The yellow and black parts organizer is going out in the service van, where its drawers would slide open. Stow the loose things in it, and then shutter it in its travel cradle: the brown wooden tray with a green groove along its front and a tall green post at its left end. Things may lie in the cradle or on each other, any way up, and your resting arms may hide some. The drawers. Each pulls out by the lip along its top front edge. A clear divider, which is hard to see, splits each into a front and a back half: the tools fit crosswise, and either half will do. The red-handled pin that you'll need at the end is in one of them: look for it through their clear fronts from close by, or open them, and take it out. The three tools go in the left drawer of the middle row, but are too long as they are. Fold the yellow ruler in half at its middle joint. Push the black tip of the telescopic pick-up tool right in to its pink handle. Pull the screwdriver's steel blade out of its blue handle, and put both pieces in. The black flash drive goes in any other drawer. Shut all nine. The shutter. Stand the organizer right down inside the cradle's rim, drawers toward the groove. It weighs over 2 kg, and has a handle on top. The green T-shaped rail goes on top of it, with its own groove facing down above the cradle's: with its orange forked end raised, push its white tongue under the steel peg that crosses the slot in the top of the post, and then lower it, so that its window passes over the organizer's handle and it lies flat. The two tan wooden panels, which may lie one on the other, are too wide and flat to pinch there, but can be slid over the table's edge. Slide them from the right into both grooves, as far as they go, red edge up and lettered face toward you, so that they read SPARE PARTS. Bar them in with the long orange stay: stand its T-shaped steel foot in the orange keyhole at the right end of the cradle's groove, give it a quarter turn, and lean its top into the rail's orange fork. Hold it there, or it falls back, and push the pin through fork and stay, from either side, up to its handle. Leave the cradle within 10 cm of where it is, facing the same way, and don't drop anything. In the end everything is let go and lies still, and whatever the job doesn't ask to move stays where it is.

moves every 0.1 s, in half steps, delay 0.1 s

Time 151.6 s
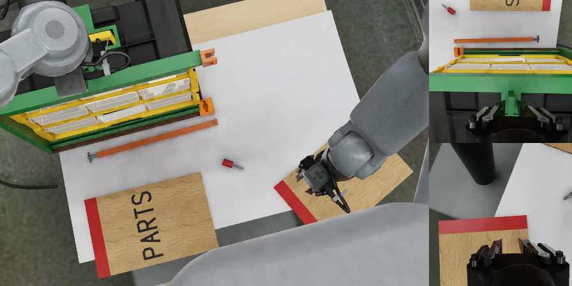C578 R553787285488599489440501580030e584627319 L442715337497597523403503475024e383620257

R550496450521514518500e609538457
R549498442512512512500e597534457
R543500451509516508500 L501470494
R535500466514514511500 L502440488
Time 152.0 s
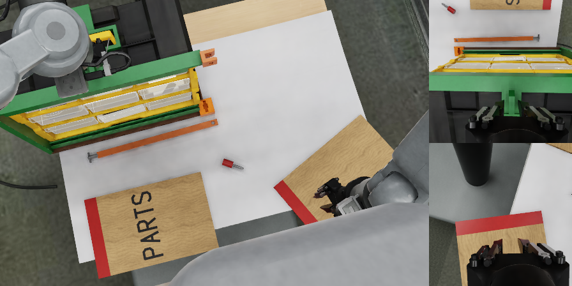C578 R561785278477597503446485583029e601632312 L442714336497597523403503475026e383620257

R543502453514514511500 L501422492
R535504464507510505500e566526451 L501452496
R541508467513514504500e577536433 L500482500
R541508477527522509500
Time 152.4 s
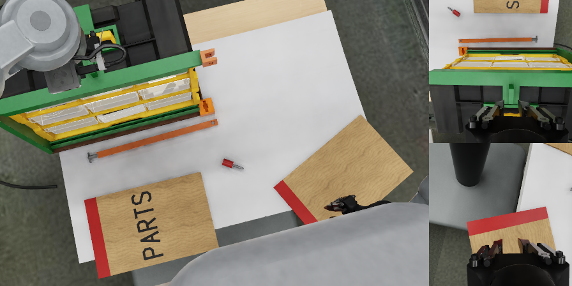C578 R566785271472595512453475585029e612638305 L443704335497597524403503475026e382616254

R555516457525526507500 Le506482501
R555518457525526507500 Le506478501
R552518461525526507500
R553522457524524504500
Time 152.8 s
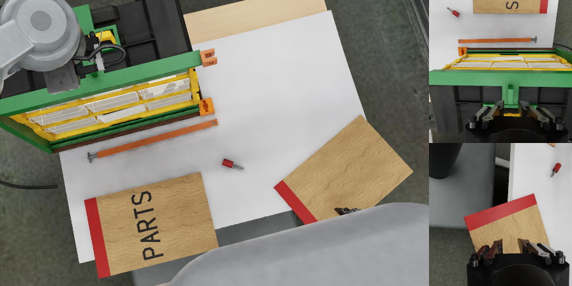C578 R574786270468585542472449581029e625654288 L442704335497597524403503475026e383613254

R547522454526522505500
R539522454526522505500
R534524457524522504500e502588409
R527526464526522505500e535554364 Le506486503
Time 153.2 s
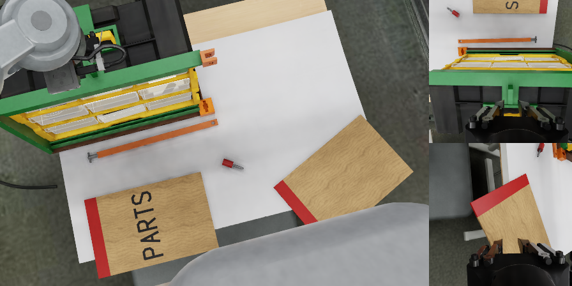C578 R583788266474572564488432572029e625673275 L442704335497597524403503475026e383613254

R533524477529524499500 Le506484503
R542524483529526495500
R537526486529526495500
R533528488530528493500e483538326
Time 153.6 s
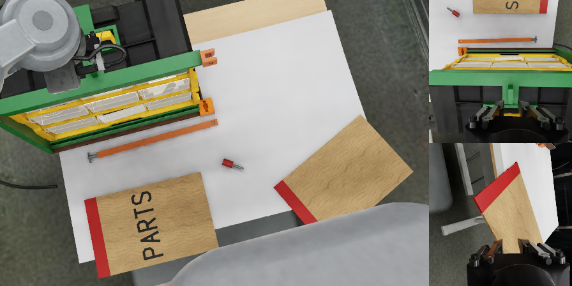C578 R586792265484555582499417556029e629682248 L442704335497597524403503475026e383611254

R527528487528526493500
R523526486521522494500
R516522491517516495500
R509512494511510498500
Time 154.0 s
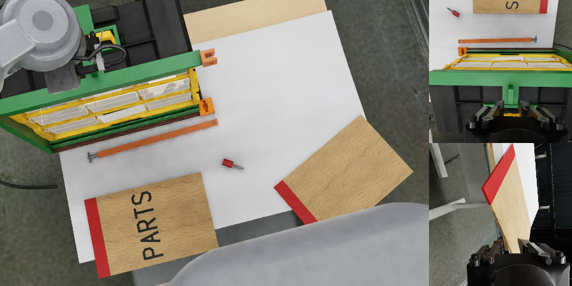C578 R590796265498538592503408539029e623690222 L442704335497597524403503475026e383611254

R509510494509510497500e467516447
R509512497511510498500e458520442
R509512494507508497500
R506508491
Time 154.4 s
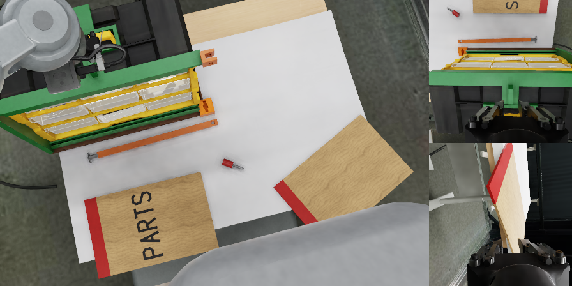C578 R591797266504531595504405531029e617693212 L442704335497597524403503475026e383611254

R503502492
R503502496
R503502496
R503502496
R503502496
R503502496
R503502496
hold
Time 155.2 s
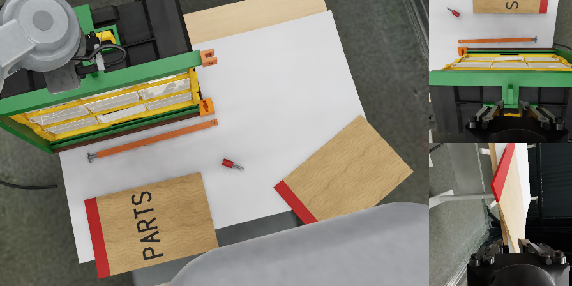C578 R591798265505531595503405530029e616694210 L442704335497597524403503475026e383611254

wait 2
R507506528498500500500 L507506485499506504500
R514510555496502499500 L514512468501512506500
R520506579498502500500 L518516458503514509500
R515504562e513490508 L512512468501510506500
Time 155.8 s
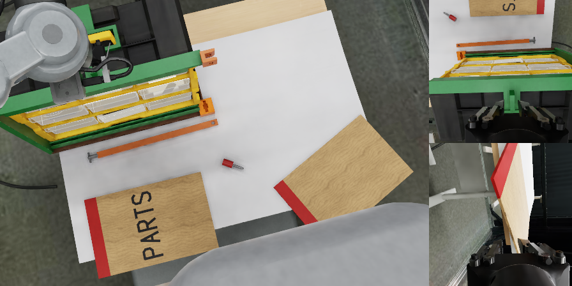C578 R593800271506533594503406533029e617694212 L445705331495597525402500480026e383611253

R511500543e505492493 L515524462503504496500
R509498526 L514536454506500487500
R502500523 L520550436505500483500
R501498516 L513532460504500491500
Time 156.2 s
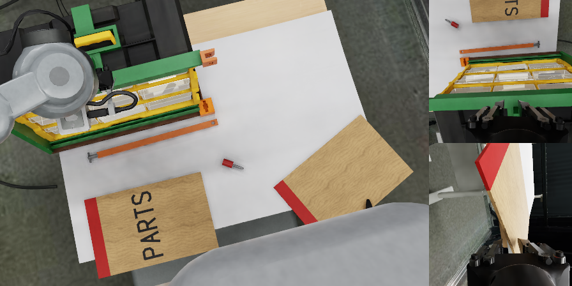C578 R595801279506533594503406533029e618693213 L448710323500596529402505483026e380614249

R501496514e502492486 L515532460502498488500
R500496510e501492482 L516540456507496483500
R503498507 L517554438506496481500e465558435
L514534456502498488500e479542458
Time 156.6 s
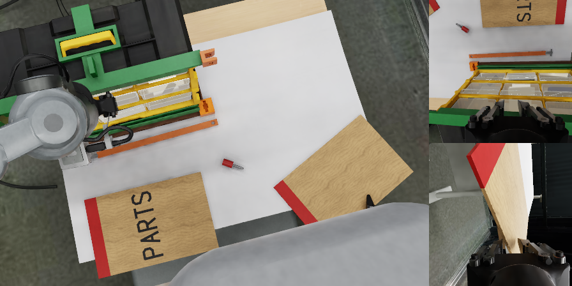C578 R596800281506533594503406533029e618692212 L451717315509594534403516481026e374621240

R498494502498500502470 L515532460502498486500
R498490502498500502470e505488483 L518536458508496481500
R502488502500500500481e504488478 L517554438506496479500
R503496496500502500482 L513534460502498486500
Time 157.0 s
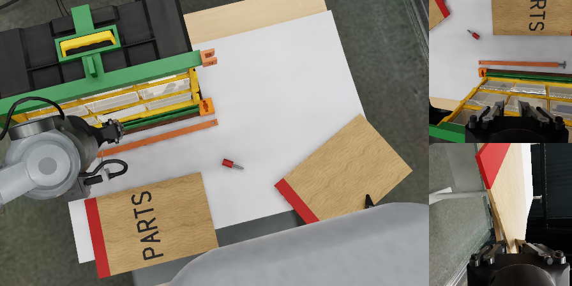C578 R595799282505533594503406533018e619691211 L453723309518591538406527480026e371628231

R501496496498502500483 L512534457501496486500
R501492496498502500483 L516538456508496481500
R503492496 L516554436506494479500
R503496496 L509534459502496488500
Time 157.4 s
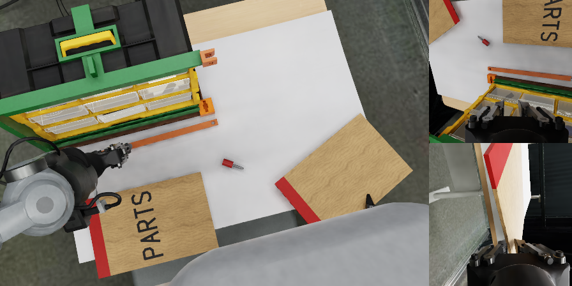C578 R595797282506533594503406533016e619689209 L457731299530585544411541481026e368634219

R502492498e504486480 L509536459500496488500
R502486498e508480479 L516540456508496481500
R504480499 L513556437504494480500e500524443
R502488498498500502487 L505538460500496490500
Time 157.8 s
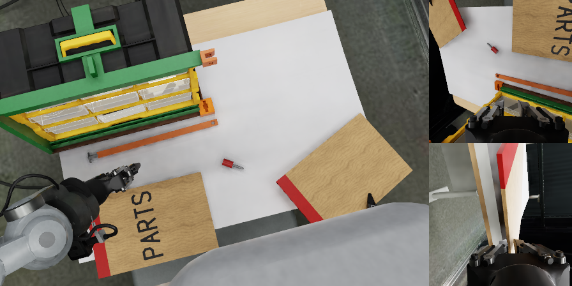C578 R595794283506533594503405533013e621687207 L460739291539578549417553481026e368637210

R501472508498498502489 L507536463502496488500
R498450520500498502489 L513538460509496481500
R497434530502498502490e536454504 L509558437504494480500
R498460520502500502492e519470497 L501540460500496490500
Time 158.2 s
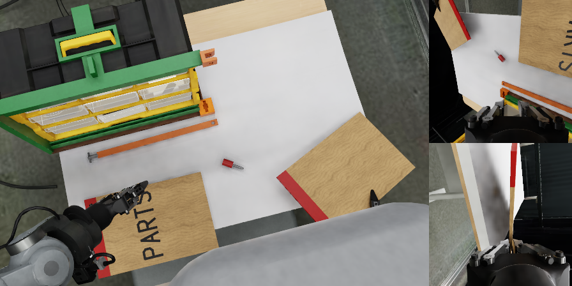C578 R595788285505533594503406533008e625682208 L463744285545572553424562482026e368640205

R486476532500496510495 L503540460502496490500
R471480548499490516500 L514542458508496481500
R466474565499488518500 L512560435504496480500
R480478545500492512500 L501542460502496490500
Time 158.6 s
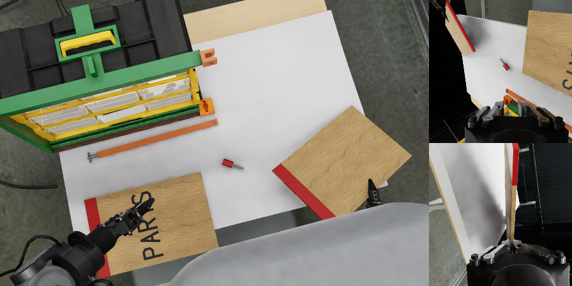C578 R591782292498534594510406534004e629677211 L466752275553562558434573483026e369645206

R475478548502492513496 L506540458502498490500
R465484557501490518496 L514542458507496483500e509546506
R459478572502488521496 L511560439503496482500e514560502
R477482549502492513496 L503540462502496490500
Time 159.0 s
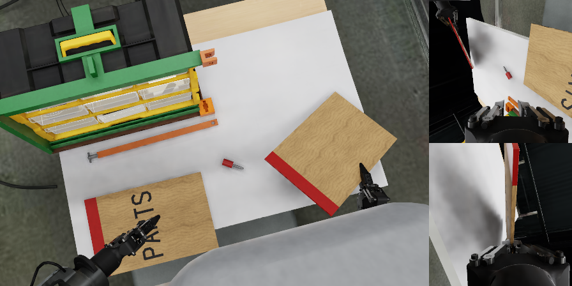C578 R585779301488534593518408536004e633675217 L469760267558553562443581484026e370652209

R475482548500492512496e514492545 L504538464504498489500
R463484556497488516496e516490556 L514542458508496481500
R456474573499484518496 L511560439505496483500e527574485
R475480550500490510496 L505542460501498492500e518544471
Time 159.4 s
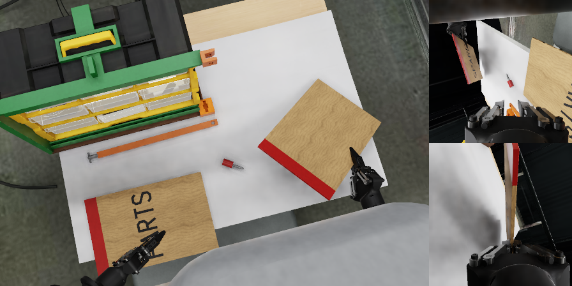C578 R579777311478535591525412540004e635674225 L471767259562542566455588487026e373663210

R473480548501490508496 L501542464502496490500
R462482554496486513496 L507542461507494483500
R457474569497484516496 L509560441507494483500
R475478550501490508496 L503542462504498491500e529546463
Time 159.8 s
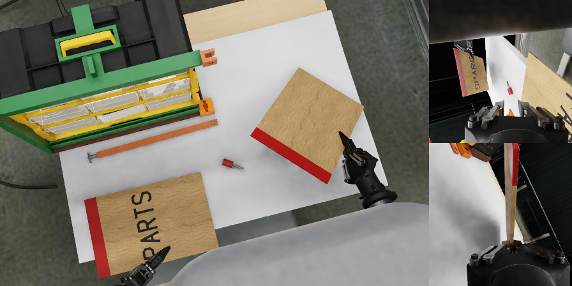C578 R574776318468536588528415545004e637672231 L473773252564534569464593489026e378673207

R475478550499490508496e507486542 L497544463502496490500e531542453
R462482554492484511496e507482552 L491548462505490485500
R455470571494482511496 L498562445505492483500
R473474550499490506496 L494544464504496491500
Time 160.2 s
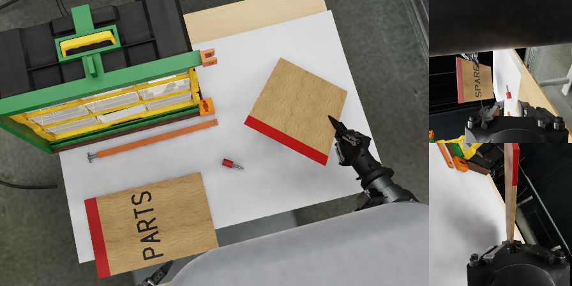C578 R567774328457537583530420551004e638670239 L474781244564523573476597491026e386685200

R471476548499488506496 L474544475501492494500e536530458
R460482552492482509496 L459546478500484490500e546534445
R461472570492482509496 L455556469500482490500
R478476553499490504496 L469538478499490496500
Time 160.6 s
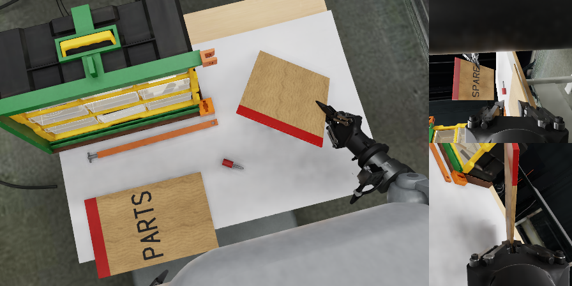C578 R558771337445539574528425560004e638668245 L470790238560514579487599492026e396695191

R479476549497490504496 L456532494496488501500
R467484545489482506496e497492538 L436528505494482499500e516504468
R464470563491482506496e494494544 L431532502494482499500e521504463
R481476547497490504496 L453520500496488499500
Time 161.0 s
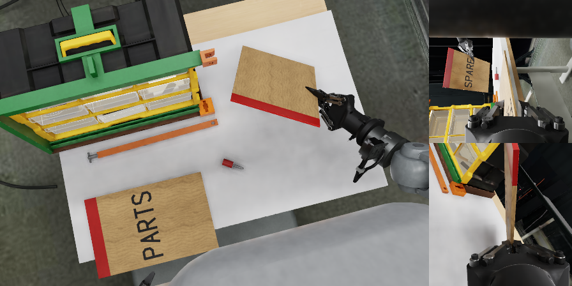C578 R552769345436542564523431568004e637668251 L460796237552514584491599489026e402698187

R480476543491486504496 L482508499
R470482541479478504496
R476464557479478502496
R481462551478480500496 Le505498483
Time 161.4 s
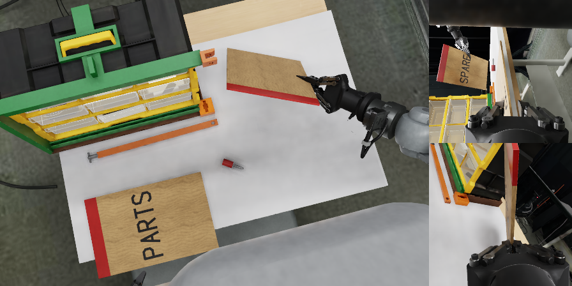C578 R547767351427548549515441580004e636668257 L456798237549515586491599487026e403699184

R487468538476480498496 Le506496479
R490468531476480496496 L496504497
R494472521474482495496
R495472515474484495496
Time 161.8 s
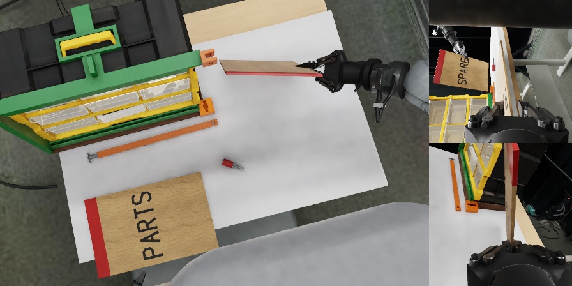C578 R545764355423558526499459591004e633668264 L456798237548515586491599488026e404698182

R498474512475484493496
R498476510473484493496
R498476510473484493496e468508555 Le505496485
R496476509473484493496e463508560 Le506496481
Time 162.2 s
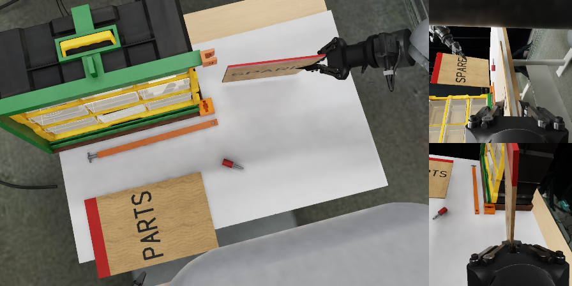C578 R546762353425567501485481597004e629670272 L456798237549515586491599487026e404698182

R497476508473484493496 L496500501
R492474509472484495496
R482486511486490498496
R473494513
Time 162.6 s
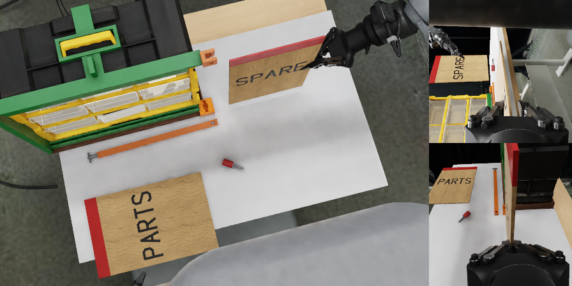C578 R548760351431569480474502596004e621672282 L456798237548515586491599487026e405698180

R480502500e500486512
R482502499e502482511 Le504498487
R488500498 Le507498485
R486498501
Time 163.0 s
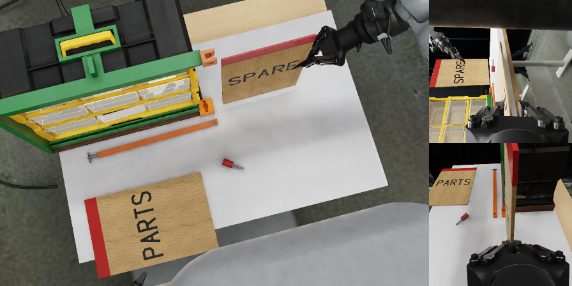C578 R544761352431569478473503596004e619672286 L457798237549515586491599487026e405698179

R486500499
R488498500
R492498499
R494498499e501490506
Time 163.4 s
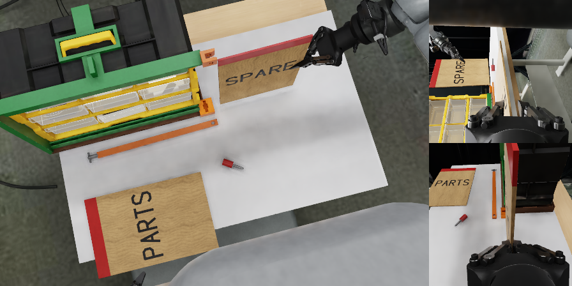C578 R542761352431569479473502596004e619672286 L456798237548516586491599487026e406697178

R496498499e501490506
R498494502
R497492506
R497492506
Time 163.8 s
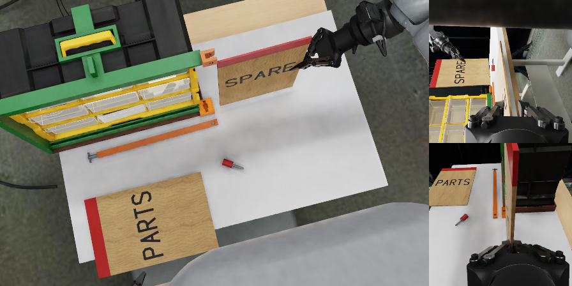C578 R542761352431569478473503596004e619671287 L456798237548515586491599487026e406697178

R497492506
R495492503
R497494504
R497494504
R497494504
R497494504
R497494504
R498496502
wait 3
R496494501499502504496 L513500521500498500500
R491488503499502506496 L527500543502496500500
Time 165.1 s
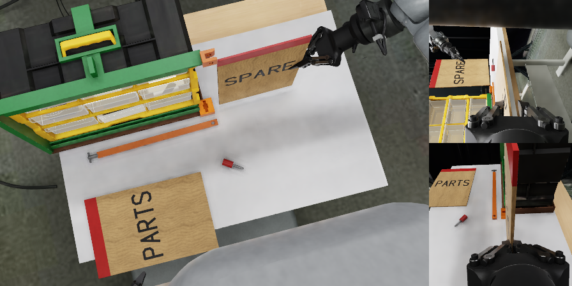C578 R541761352430568479473502596004e619670287 L457798237548516586491599487026e406698178

R486494498 L534496559
R481502494 L534496559502496500500
R477504490 L523496543
R479506490e499492508 L517496531e507504497
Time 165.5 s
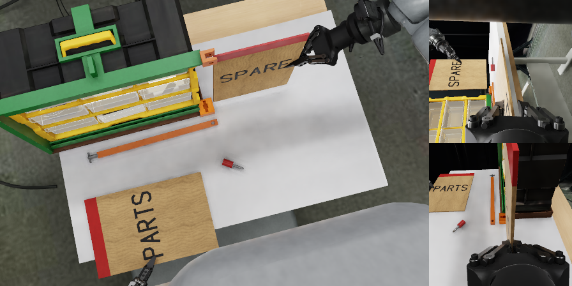C578 R538759352429567479474502597004e619670287 L463798247546516587491599487026e407699180

R477506490e498490510 L505500519e507502493
R477502492 L502498513
R475496493 L501500504500500500474
R475494491 L500500502500500500474
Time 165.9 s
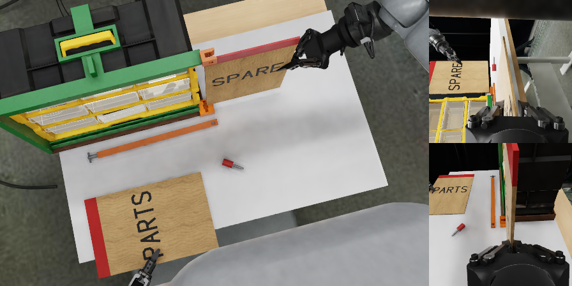C578 R534760351429567479474502597004e619670288 L465798250546515587491599487021e408700179

R477496492 L498500502500500500483
R479498494 L496504501498500502489
R481500494 L496504499500500502489
R479500494 L494506499500500502489
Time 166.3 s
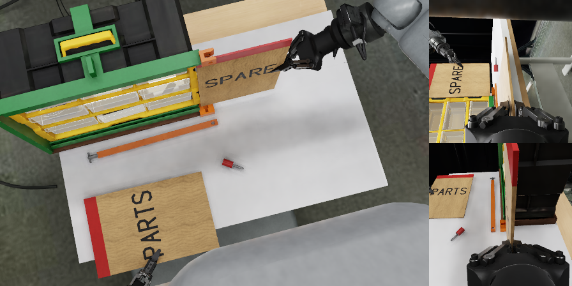C578 R530760350429567479474502597004e619670288 L465797251546514588492599488011e408700179

R477500492 L494492499
R477500492e497494508 L494478499
R481500494e496494509 L494464499
R488498498 L494464497498498502492
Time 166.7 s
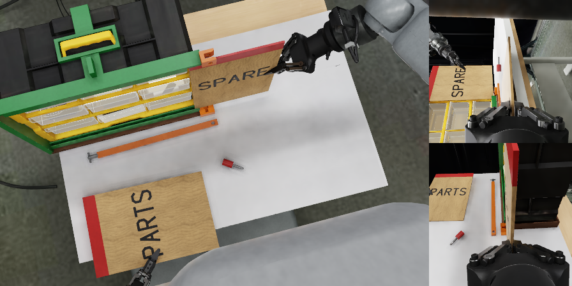C578 R526760348429567479474502596004e619669288 L465793251546514588492599488008e405697178

R490498500 L497468495498498502494e479472480
R490498498 L499474496498500500495e485478483
R492498499 L494480497
R492498499 L496480501
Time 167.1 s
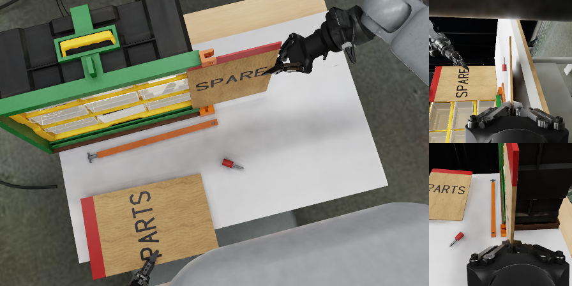C578 R525760348429567479474502596004e618669289 L465788251546516588491599487004e401693176

R492498499 L500480502
R492498499 L500482500
R490500498 L498488502
R484500497 L498494502
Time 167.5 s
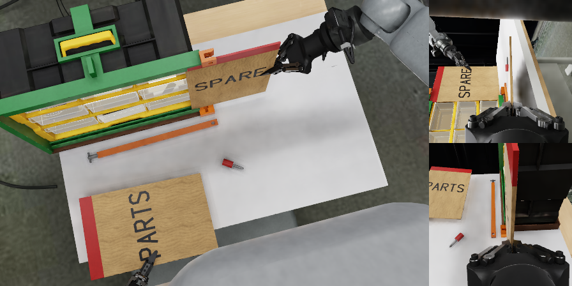C578 R525760348429567479474502596004e618669289 L465785250546516587492599487004e399690175

R482500497
R488500498
R494500499
hold
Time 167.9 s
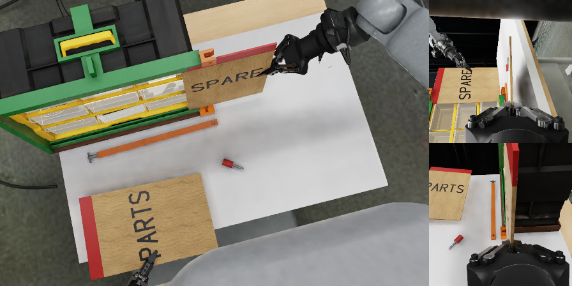C578 R523760348429567479474502596004e618670289 L465785250546516587492599487004e399690175

hold
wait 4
R484500497
R467502492
R444500486
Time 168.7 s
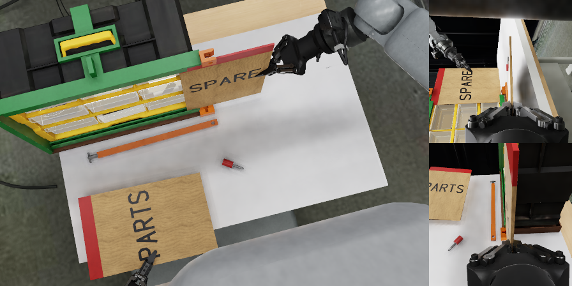C578 R522760347429567479474502596004e618670289 L465784250546515587492599487004e398690175

R432500482
R453498488
R453498488
R446502486
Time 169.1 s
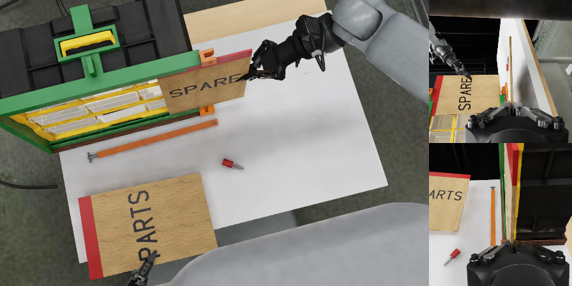C578 R510760344429567479474502596004e615672291 L465784250546515587492599487004e398690175

R455498488
R453498488e483500517
R444500486e478500520
R455496490
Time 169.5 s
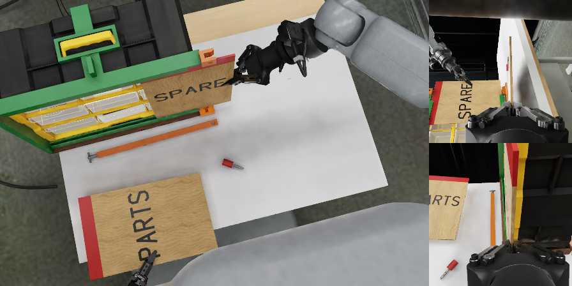C578 R501761341429567479474503597004e612673292 L465784250546515587492599487004e398690175

R471496493
R478500496
R482500497500498500514
R492498499500498500509
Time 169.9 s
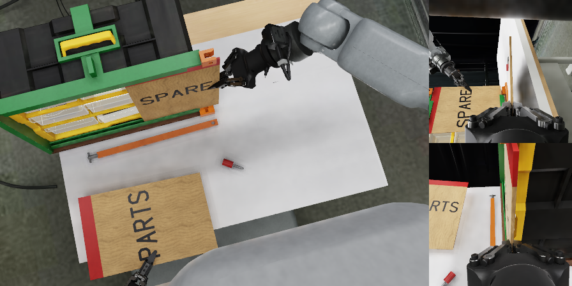C578 R495761340429567479474502596004e610674294 L465784250546515587492599487004e398690175

R502502502500500500507
R506504501
R506504501
R500500500
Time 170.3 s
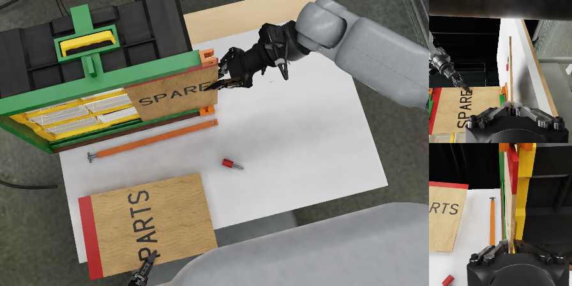C578 R493760340428566479473502596013e609674294 L465784250546515587492599487004e398690175

hold
hold
hold
hold
